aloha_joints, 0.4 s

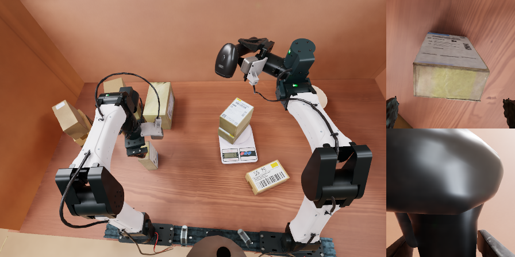R joints 6 112 97 22 -52 -68, 532 -66 392, 54 84 7, 20 -20 96, 55. L joints 5 98 88 -84 -2 78, 288 283 171, -7 2 -100, -95 -29 6, 91. Camera -3 3 822, 49 12 -86, 7 -99 -9
[0.083, 1.702, 1.531, -1.467, -0.028, 1.365, 1.00, 0.108, 1.960, 1.689, 0.382, -0.899, -1.194, 0.60]

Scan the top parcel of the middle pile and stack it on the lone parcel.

[-0.101, 1.746, 1.543, -1.491, -0.350, 1.266, 1.00, 0.108, 1.960, 1.689, 0.382, -0.899, -1.194, 0.17]
